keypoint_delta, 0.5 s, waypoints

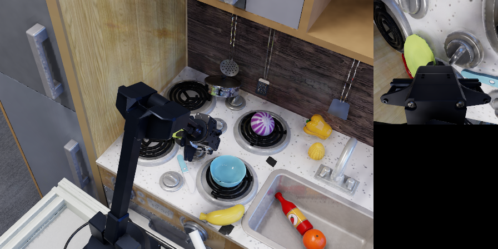R -10 840 677, -35 72 60, -4 63 -77, 4. Camera 874, 0 76 65, 100 0 0

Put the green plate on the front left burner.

R499477500499502497499496504
